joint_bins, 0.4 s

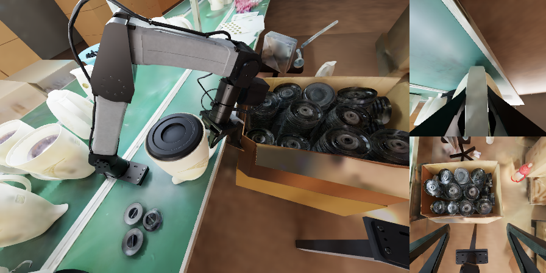R joints -14 77 98 -84 -7 -11, 275 -448 322, 48 0 -88, -1 -100 -1, 98. L joints -59 132 107 -93 10 -19, 142 99 70, -39 30 -87, -61 -79 0, 24. Camera -87 -17 441, 53 30 -79, 28 -94 -17

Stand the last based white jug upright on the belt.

128 128 128 128 128 128 255 153 112 99 138 147 103 55
